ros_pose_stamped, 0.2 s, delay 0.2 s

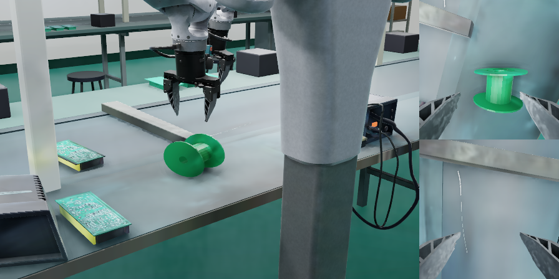R 535 -132 153, 19 4 -98, 98 10 20, 82. L 298 104 134, 4 -1 -100, -94 -33 -4, 83. Camera -643 759 460, 76 -57 -32, -60 -80 0
right_pose: {position: {x: 0.5352, y: -0.1319, z: 0.1534}, orientation: {x: 0.666, y: 0.739, z: 0.079, w: 0.060}}
right_gripper: {position: 0.0821}
left_pose: {position: {x: 0.2981, y: 0.1043, z: 0.1336}, orientation: {x: -0.814, y: 0.581, z: -0.020, w: 0.007}}
left_gripper: {position: 0.0826}

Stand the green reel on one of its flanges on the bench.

right_pose: {position: {x: 0.5352, y: -0.1312, z: 0.1522}, orientation: {x: 0.644, y: 0.760, z: 0.070, w: 0.058}}
left_pose: {position: {x: 0.2896, y: 0.1020, z: 0.1318}, orientation: {x: -0.800, y: 0.599, z: -0.005, w: 0.001}}
